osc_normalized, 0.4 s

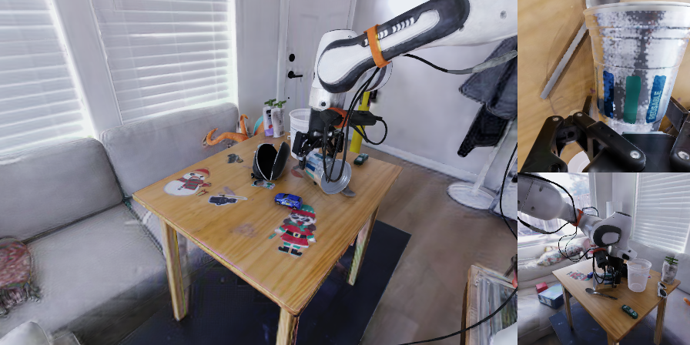R 561 -86 27, -2 16 -99, 53 84 12, 88. Camera 314 556 410, 48 -71 -51, -82 -57 1

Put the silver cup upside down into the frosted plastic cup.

[0.000, 0.000, 0.000, 0.002, -0.004, -0.001, 0.01]
